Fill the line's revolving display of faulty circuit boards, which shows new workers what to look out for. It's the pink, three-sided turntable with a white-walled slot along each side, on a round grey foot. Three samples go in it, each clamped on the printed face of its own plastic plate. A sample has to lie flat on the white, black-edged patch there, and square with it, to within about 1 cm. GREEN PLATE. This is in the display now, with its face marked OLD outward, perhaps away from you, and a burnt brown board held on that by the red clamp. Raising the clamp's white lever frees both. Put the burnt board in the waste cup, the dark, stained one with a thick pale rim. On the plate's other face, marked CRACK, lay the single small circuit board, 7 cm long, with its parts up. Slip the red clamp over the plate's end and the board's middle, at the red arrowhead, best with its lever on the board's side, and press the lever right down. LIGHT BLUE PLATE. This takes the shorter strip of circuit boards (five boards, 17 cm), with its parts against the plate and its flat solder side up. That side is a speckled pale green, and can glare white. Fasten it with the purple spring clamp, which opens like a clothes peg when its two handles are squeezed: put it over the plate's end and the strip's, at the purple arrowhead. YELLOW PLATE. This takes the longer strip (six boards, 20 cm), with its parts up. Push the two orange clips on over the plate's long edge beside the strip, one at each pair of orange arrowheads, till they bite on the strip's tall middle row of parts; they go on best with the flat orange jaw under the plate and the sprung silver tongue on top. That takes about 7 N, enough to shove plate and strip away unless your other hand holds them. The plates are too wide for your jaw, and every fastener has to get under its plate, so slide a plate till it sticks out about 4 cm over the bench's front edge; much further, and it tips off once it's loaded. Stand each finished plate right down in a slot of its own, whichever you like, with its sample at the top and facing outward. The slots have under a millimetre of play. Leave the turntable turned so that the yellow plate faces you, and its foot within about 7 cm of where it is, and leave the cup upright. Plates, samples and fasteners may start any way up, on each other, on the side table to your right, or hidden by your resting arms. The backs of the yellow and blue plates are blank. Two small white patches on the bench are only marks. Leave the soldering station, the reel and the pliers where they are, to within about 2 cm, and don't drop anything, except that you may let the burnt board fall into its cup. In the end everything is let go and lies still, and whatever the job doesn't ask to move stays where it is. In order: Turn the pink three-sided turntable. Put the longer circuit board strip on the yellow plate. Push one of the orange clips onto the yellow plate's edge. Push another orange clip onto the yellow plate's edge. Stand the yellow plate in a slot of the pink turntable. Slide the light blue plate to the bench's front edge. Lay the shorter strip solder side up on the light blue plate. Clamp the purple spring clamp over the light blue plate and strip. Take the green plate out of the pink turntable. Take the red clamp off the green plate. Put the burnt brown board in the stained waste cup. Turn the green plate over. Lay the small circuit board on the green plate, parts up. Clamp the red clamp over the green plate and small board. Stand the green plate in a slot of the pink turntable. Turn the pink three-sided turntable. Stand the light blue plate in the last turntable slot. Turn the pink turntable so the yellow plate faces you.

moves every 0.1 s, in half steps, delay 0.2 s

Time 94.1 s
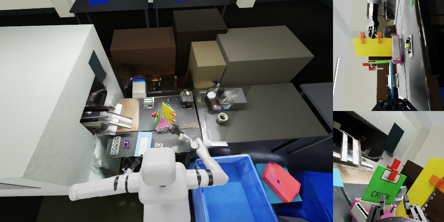C557 R498790395418486555552442563036e589779292 L444807341560500580501600499004e363744268

R454518433542484467500 L516460507500510500497
R454514431544482467500 L506482504
R452514433546480471500
R452514431548478475500
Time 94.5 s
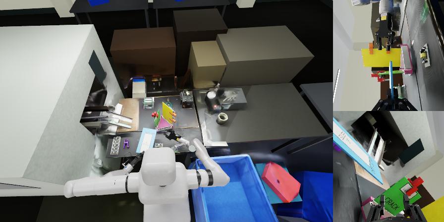C557 R489794381409493541526414544036e590779290 L448798343566501576500600499004e361736271

R452514433548478477500
R452510437545478481500
R461506447539482486500
R469504458531486490500
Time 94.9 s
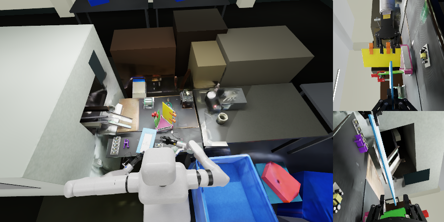C557 R479797368403499526504401513036e590779290 L448798343566500576500600499004e361736271

R481502479516492495500
R492498494
hold
hold
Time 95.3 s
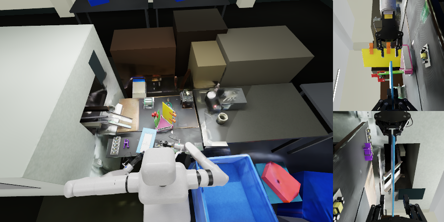C557 R475798363402500519500400499036e589780291 L448798343566500576500600499004e361736271

hold
R480502501496498500500
R464504504
R466498506496500502500
R472498506
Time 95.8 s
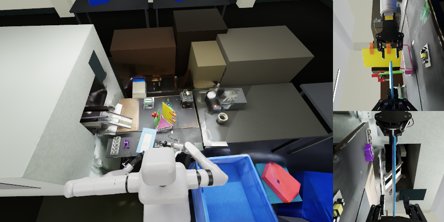C557 R472799363402501518499400501036e587781292 L448798343566500576500600499004e361736271

R474500506
R476500504
R486500503
R490500503
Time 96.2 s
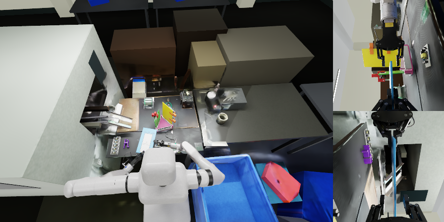C557 R467799364402500519500400502036e584783294 L448798343566500576500600499004e361736271

R488502503
R486500503
R486500503
R486500503
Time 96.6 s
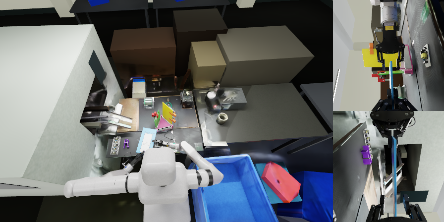C557 R465798365402500519500400502036e582784295 L448798343566500576500600499004e361736271

R490500503
R494500502500500500464
R498502502500500500464
R500502500500500500475
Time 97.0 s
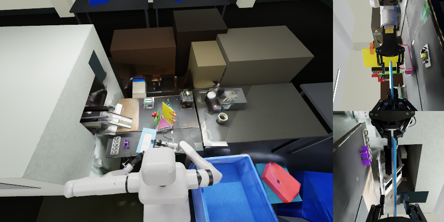C557 R463798365402500519500400502025e580784296 L448798343566500576500600499004e361736271

R500500500500500500495
hold
hold
hold
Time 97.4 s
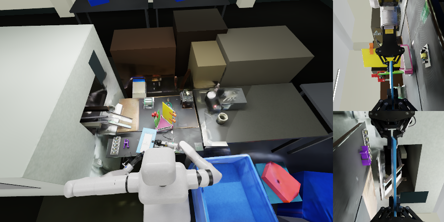C557 R463798365402500519500400502004e580784296 L448798343566500576500600499004e361736271

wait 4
L500500500500500500533
L500500500500500500533
L500502500500500502526
L500504500500500502508
hold
hold
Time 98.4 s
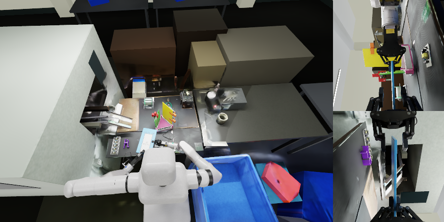C557 R463799365402500519500400502004e580784296 L448797343565500576500600500035e361736271

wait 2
L483500481
L466500462
L457506449
L457508449
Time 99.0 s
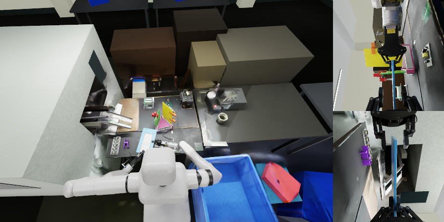C557 R463798365402500519500400502004e580784296 L445796340566499575501600501035e361734271

L474508468
L489508489
hold
hold
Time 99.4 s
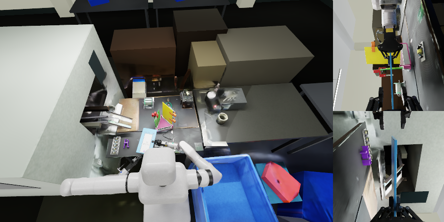C557 R463798365402500519500400502004e581784297 L440797334566500575500600500035e360729272

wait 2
R531500514504484500497 L500500506481504483500
R560500528508470501497 L501500514464508464500
R582502539506468496497 L501496522462510460500
R581496525502468496497 L502498524462510460500
R549498517502482496497 L502498526460510461500
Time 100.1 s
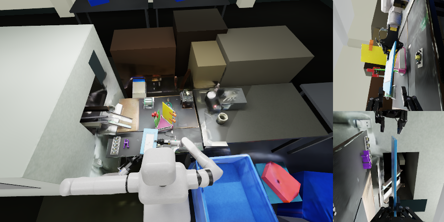C557 R472798367400499501501400500004e583781304 L440798336569501572520595478036e360728272

R517500515e520470533 L502496524460508461500
Re521474523 L502496524462508462500
R502502502 L503498522460510463500
L503496522462508466500
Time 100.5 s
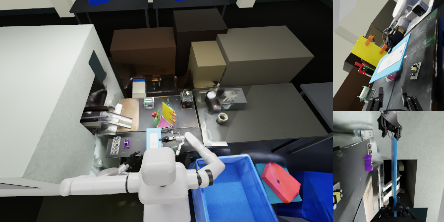C557 R478798368400500493500400500004e586776311 L440798340574502567544575450036e360729272

L503496522464508466500
Re511482515 L505498518466508470500
Re513478519 L503496518470506474500
R504502502 L505496516470506474500
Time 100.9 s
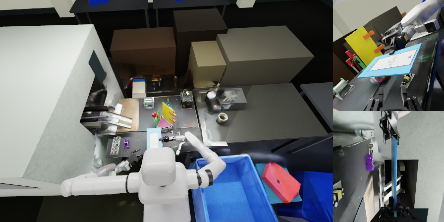C557 R478798369400500493501400500004e587774313 L441798344578502562555544429036e360731272

L505496516470508474500
L503496516471508476500
L503496516471506478500
Re511482515 L505498514469506478500
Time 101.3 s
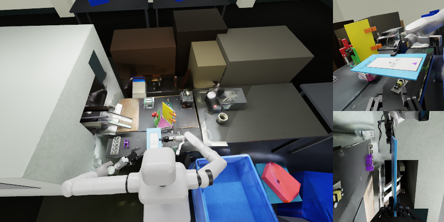C557 R478798369400500493500400499004e588772315 L441798347581502558557516419036e361733272

Re511482515 L505498514467508476500
L505498516463508476500
L505498518461508476500
L505496520458508471500
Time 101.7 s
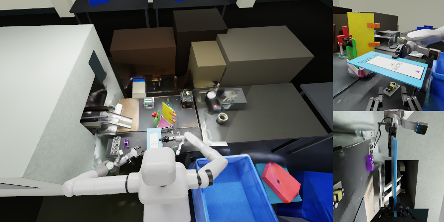C557 R478798369400501493499400499004e589770316 L442798350584502554554484417036e361736273

L505496522454508469500
L505496522452510471500
Re507486512 L505494522452510471500
Re507484512 L502494524452508473500
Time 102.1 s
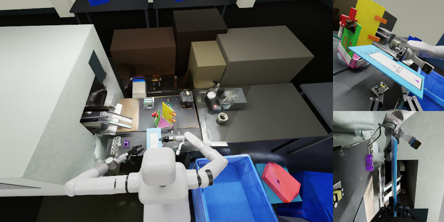C557 R478798369400500493500400499004e589770316 L442798353588502548541446427036e361739274

L504496524452510473500
L504494524452510473500
L504494526451508475500
L502494524451508477500
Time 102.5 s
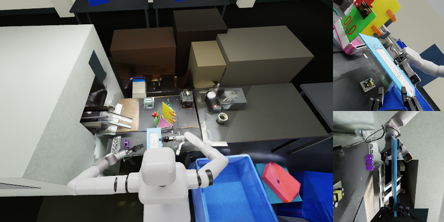C557 R478798369400500493500400499004e590768317 L443798357591501541523416451036e362743276

L502494524453508477500
L503496522461508482500
L503496518469506486500
Re505488508 L503496516473504488500
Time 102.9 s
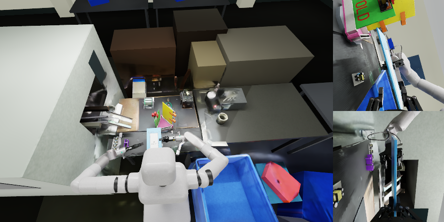C557 R478798369400500493500400499004e590768318 L443798361593500536507402482036e364748279

Re505488510 L503496514473506488500
L503498510484504493500
L502498506
hold
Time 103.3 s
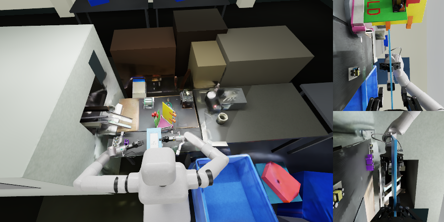C557 R478798369400501493500400499004e591767319 L443798364594500533500400499036e365751281

hold
hold
hold
hold
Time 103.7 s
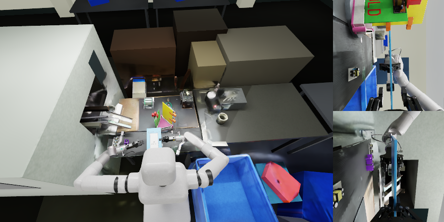C557 R478798369400500493500400499004e591767319 L443798364594500533500400499036e365751281

L520498505
L535498510
L534494508
L525494510
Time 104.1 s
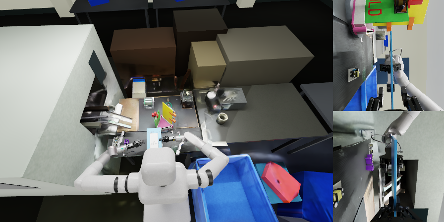C557 R478798369400500493500400499004e591766319 L447798365594500533500400500036e365752282

L521496509
L522496507
L514496505
L512496505
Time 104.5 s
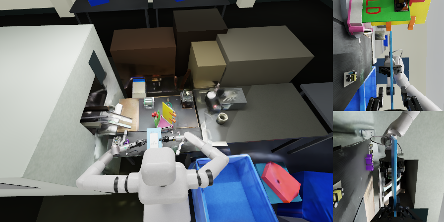C557 R478798369400500493500400499004e591766319 L451798366595500533500400500036e366755283

L512498507
L514498507
L514496507
L514496507
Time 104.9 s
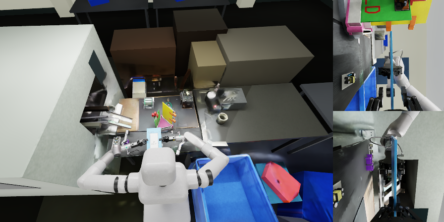C557 R478798369400500493500400499004e591766319 L453798367595500533500400500036e367756283

L508496504502498500465
L502496502502498500465
L500500500500500500476
L498500500500500500495
